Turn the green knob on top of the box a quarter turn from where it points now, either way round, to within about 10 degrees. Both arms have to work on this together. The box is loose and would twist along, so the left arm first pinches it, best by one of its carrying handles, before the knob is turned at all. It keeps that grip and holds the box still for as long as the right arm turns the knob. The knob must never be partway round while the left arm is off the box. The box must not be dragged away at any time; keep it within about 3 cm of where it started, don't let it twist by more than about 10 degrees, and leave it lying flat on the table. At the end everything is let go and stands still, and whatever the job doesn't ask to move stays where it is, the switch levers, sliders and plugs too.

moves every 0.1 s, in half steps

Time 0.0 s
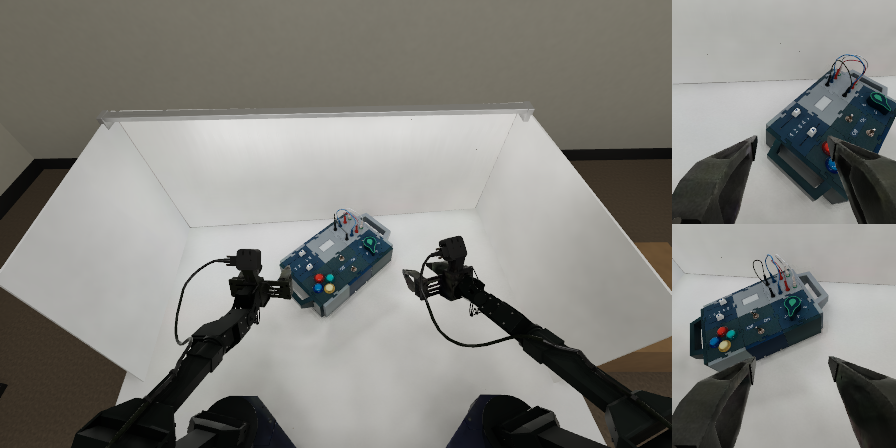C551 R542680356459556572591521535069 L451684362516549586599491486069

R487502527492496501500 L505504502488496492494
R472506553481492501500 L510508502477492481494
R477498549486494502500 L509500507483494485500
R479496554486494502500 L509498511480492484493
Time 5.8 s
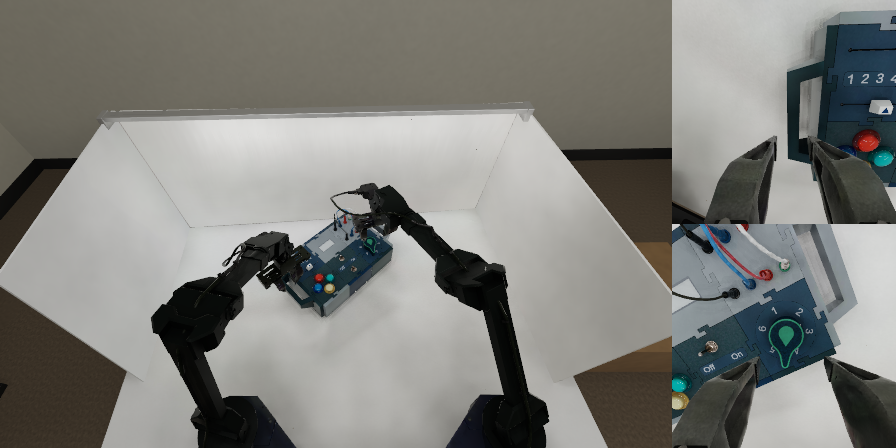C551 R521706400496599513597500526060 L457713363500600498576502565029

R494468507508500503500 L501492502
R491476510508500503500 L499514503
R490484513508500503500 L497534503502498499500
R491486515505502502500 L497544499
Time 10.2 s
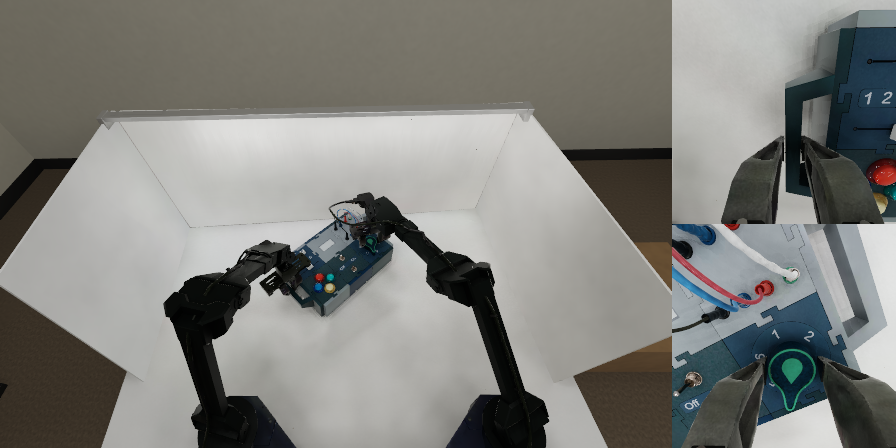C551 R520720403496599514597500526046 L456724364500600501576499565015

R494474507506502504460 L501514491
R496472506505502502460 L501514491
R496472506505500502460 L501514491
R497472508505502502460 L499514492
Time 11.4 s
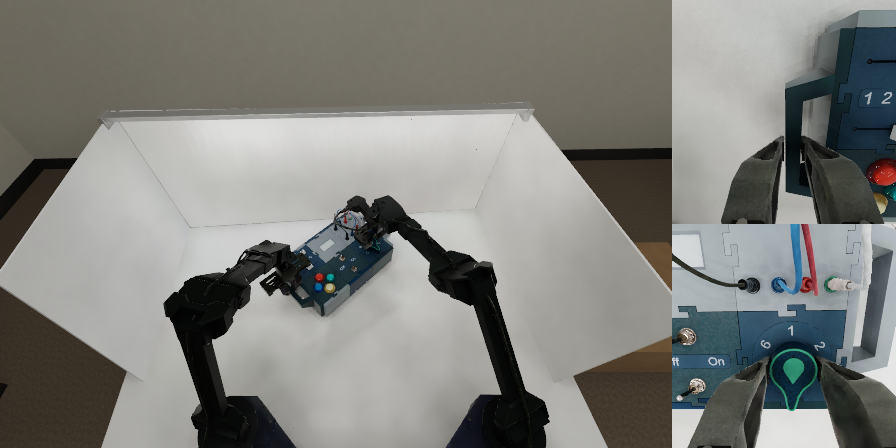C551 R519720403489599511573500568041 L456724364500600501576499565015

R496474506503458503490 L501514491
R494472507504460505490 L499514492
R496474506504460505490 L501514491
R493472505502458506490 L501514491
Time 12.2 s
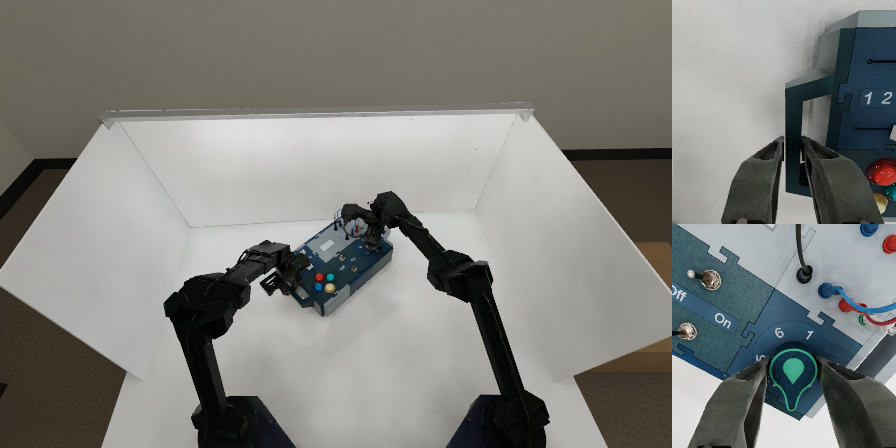C551 R520720403485599503528501596041 L456724364500600501576499565015

R495472504502460506490 L501514491
R496472506502460506490 L501514491
R495474504502458506490 L501514491
R493472505502458506490 L501514491
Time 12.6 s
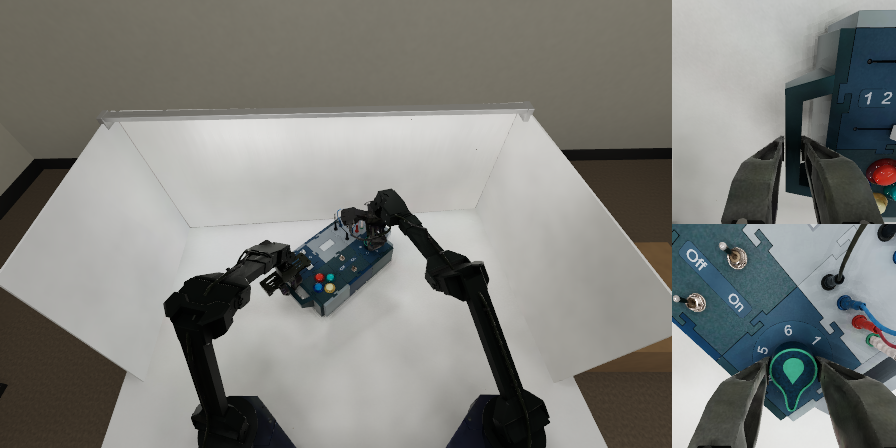C551 R520720403484599498497502600041 L456724364500600501576499565015

R495472504504460505490 L501514491
R495472504503460503490 L501514491
R495472504503474503490 L501514491
R495472504503490503490 L501514491
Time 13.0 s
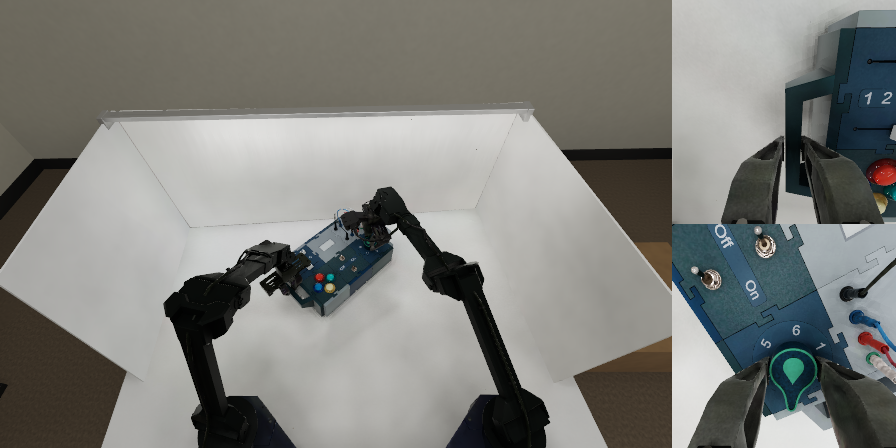C551 R520720403484599494476502597041 L456724364500600501576499565015

R495472504 L501514491
R495472504 L501514491
R495472504 L499514492
R495472504 L499514492
R495472504 L501516491
R495474504 L501514491
R495474504 L501514491
R495474504 L499514492
R495474504 L501514491
R495474504 L501514491
R495474504 L499514492
R495474504 L501516491
R495472504503500503517 L501514491
R495474504503500503517 L499514492
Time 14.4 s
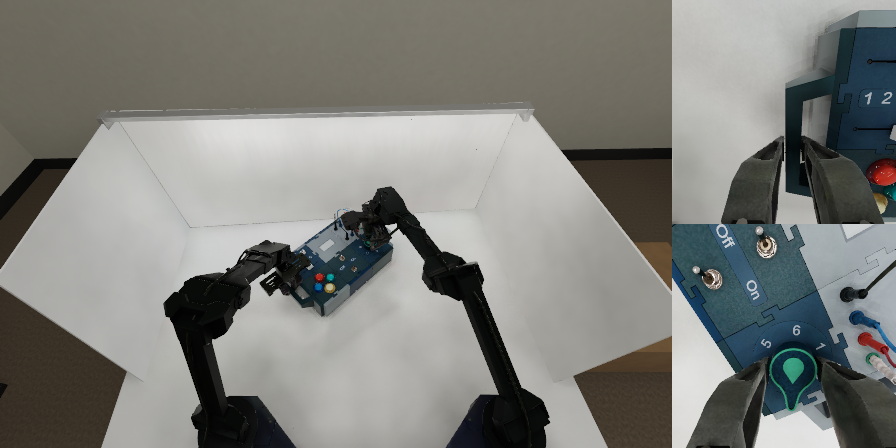C551 R520720403484599494475502597042 L456724364500600501576499566015

R495476504503500503514 L501514491
R498480505 L501514491
R498482505 L501514491
R498482505 L501514491
R498482505 L501514491
R498464505 L501514491496500500515
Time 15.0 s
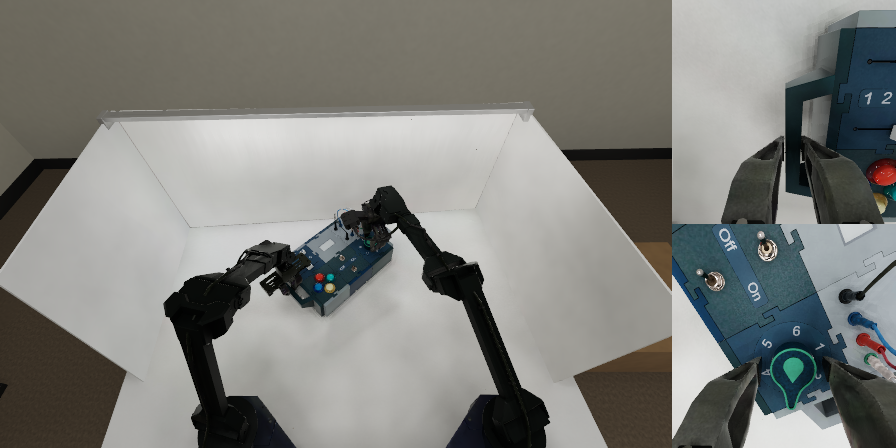C551 R519719403483598494475502597057 L457724364500600501575499566015

R498446505 L501514491496500500515
R501424497 L499506492496500502512
R504412490 L499496492
R504420494 L499496492
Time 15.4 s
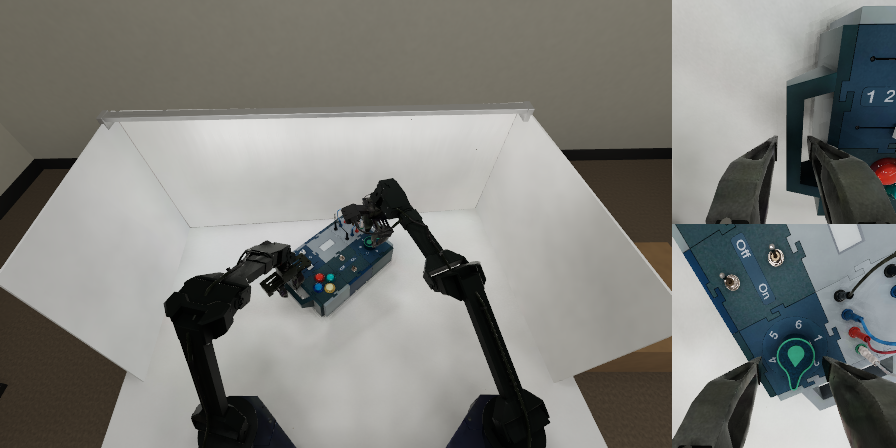C551 R520710401484598493474502597057 L457724363500600500576500566028

R512406476 L500456496
R520398455 L499416498
R533390432 L501384502
R539402417 L500374500
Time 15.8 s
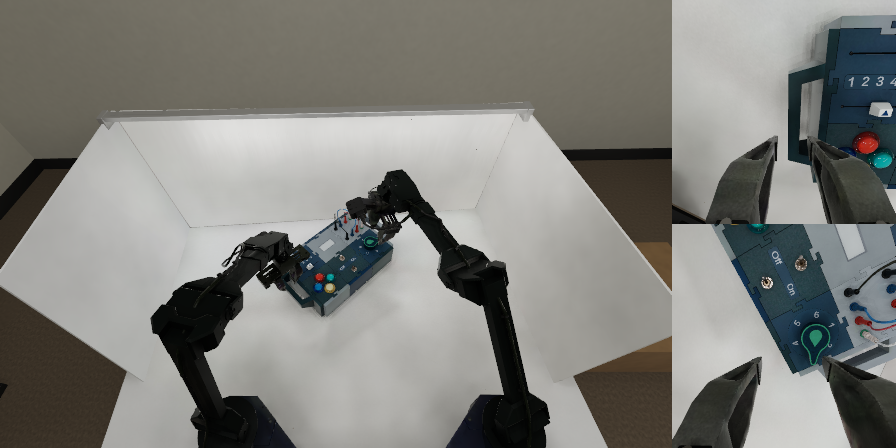C551 R524695392483598494475502597057 L457710363500600499576501565028

R528436443 L500416500
R517468473 L500462500
R510492492 L500490500
R506492500
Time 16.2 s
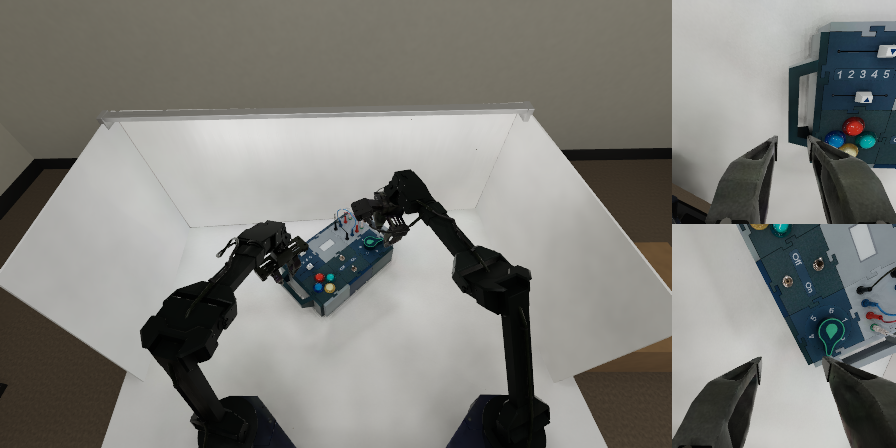C551 R526691387483598494475502597057 L457702363500600499576501565028

R504488500
R504488500
R504488500 L501496502
R504488500
R504488500
R504488500
R504488500
R504488500
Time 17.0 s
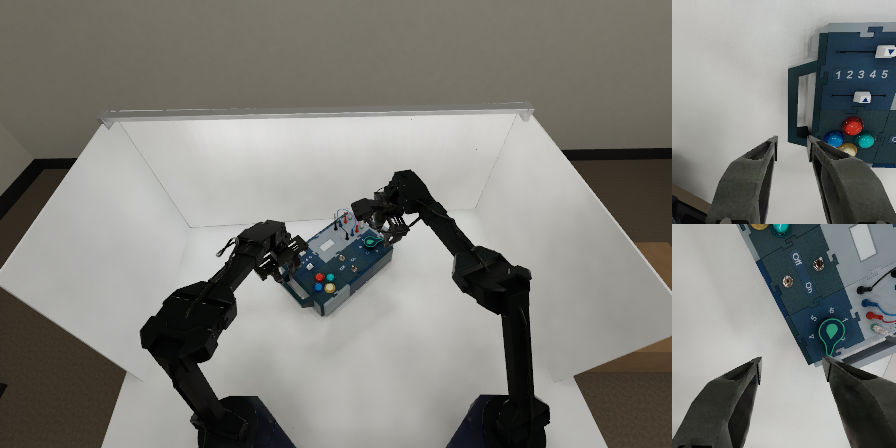C551 R526691387483598494475502597057 L457702363500600499576501565028

R504488500
R504490500
R504494500
hold
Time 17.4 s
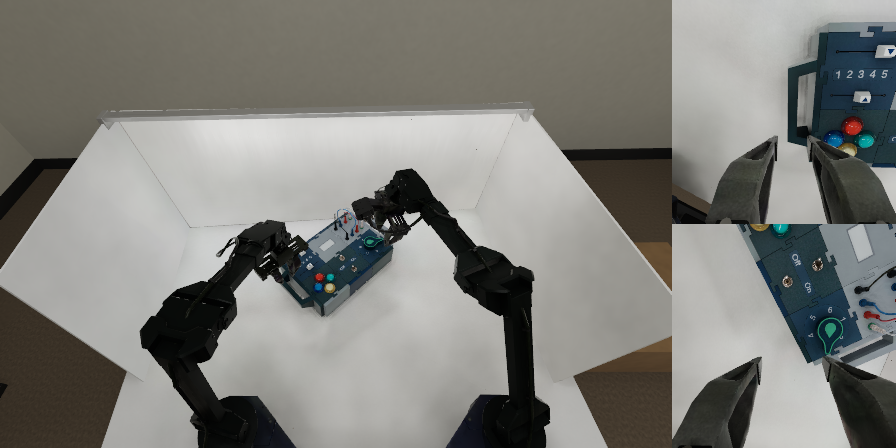C551 R526689387483598495475501597057 L457702363500600499576501566028

hold
hold
hold
hold
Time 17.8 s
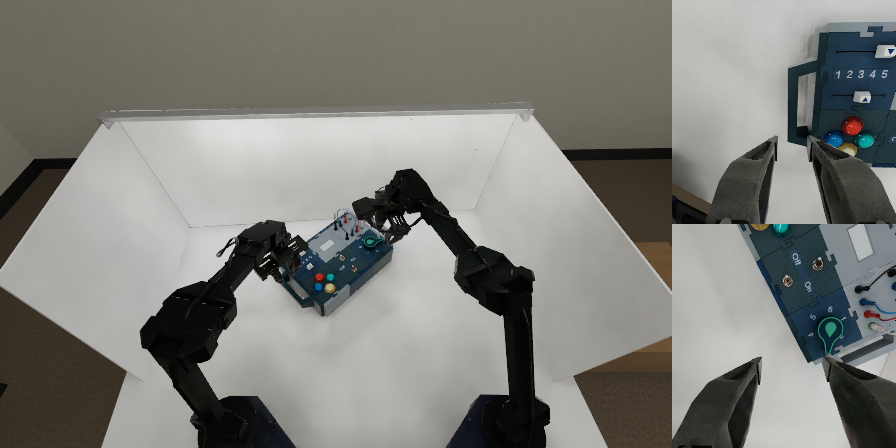C551 R526689387483598495475501597057 L457702363500600499576501566028

hold
hold
hold
hold
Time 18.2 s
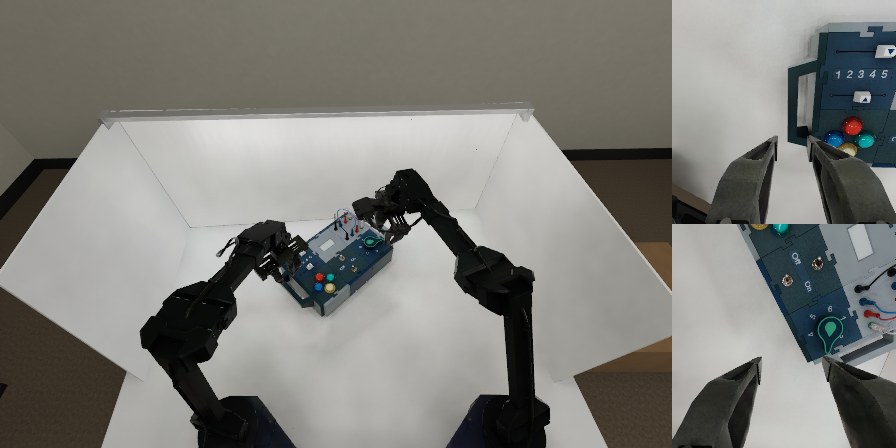C551 R526689387483598495475500597057 L457702363500600499576501566028

hold
hold
hold
hold
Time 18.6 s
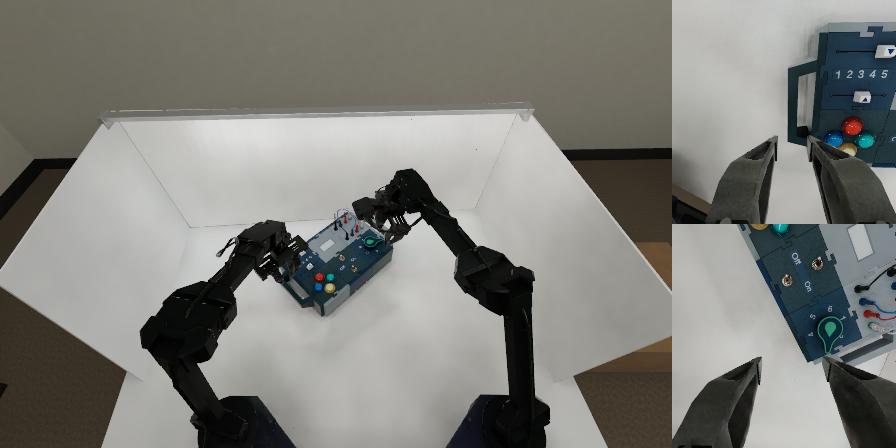C551 R526689387483598495475500597057 L457702363500600499576501566028

done
